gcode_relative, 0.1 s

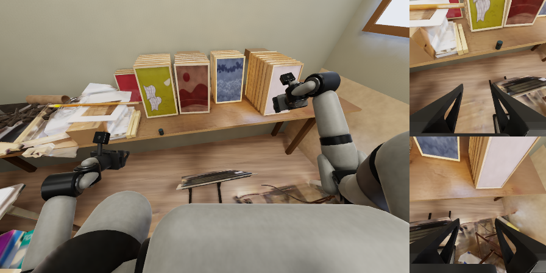R 592 -304 217, 68 -19 -71, 2 -96 27, 71. L 410 422 88, 82 -4 -56, -4 -100 0, 56. Base. Camera 66 59 547, 70 0 -71, 0 -100 0

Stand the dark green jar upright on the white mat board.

T1 G91 G1 X0.0 Y0.0 Z0.0 A0.0 B0.0 C0.0 S71.6
T2 G91 G1 X0.0 Y0.0 Z0.0 A0.0 B0.0 C0.0 S56.0
M100 (base) 4.4 -2.5 -0.1
